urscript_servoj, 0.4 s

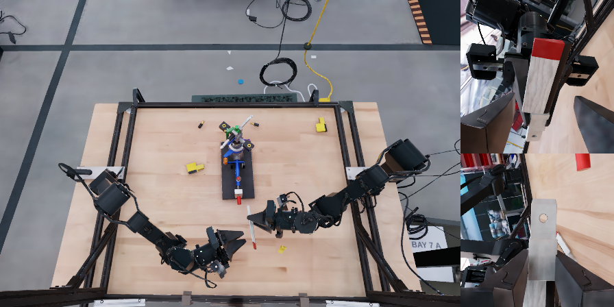R joints 31 96 36 39 35 113, -133 -52 125, 9 95 -30, -20 -28 -94, 20. L joints -39 130 64 70 -63 71, -191 -17 137, 40 -92 3, -34 -17 -92, 45. Camera -300 -2 1023, 40 2 -92, 1 -100 -2
servoj([0.5389, 1.6809, 0.6213, 0.6769, 0.6039, 1.9743]) # right
rq_move(192) # right
servoj([-0.6857, 2.2768, 1.1190, 1.2206, -1.1001, 1.2436]) # left
rq_move(111) # left

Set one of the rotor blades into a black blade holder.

servoj([0.3561, 1.5835, 0.8130, 0.1636, 0.4060, 1.6152]) # right
rq_move(255) # right
rq_move(109) # left
